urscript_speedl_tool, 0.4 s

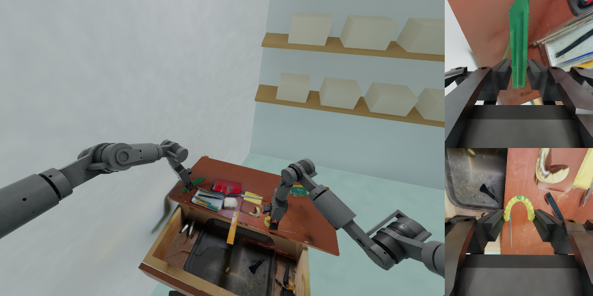R 222 873 399, 0 100 0, 18 0 98, 49. L -194 883 602, 11 99 12, 66 2 -75, 26. Base. Camera 1095, 0 70 71, 100 1 0

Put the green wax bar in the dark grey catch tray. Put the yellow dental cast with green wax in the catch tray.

speedl(in_tool([0.000, 0.000, -0.026, 0.00, 0.00, 0.00]), a=5) # right
rq_move(100) # right
speedl(in_tool([0.016, -0.014, -0.048, 0.02, 0.02, 0.01]), a=5) # left
rq_move(176) # left
set_base([0.000, 0.000, 0.000])
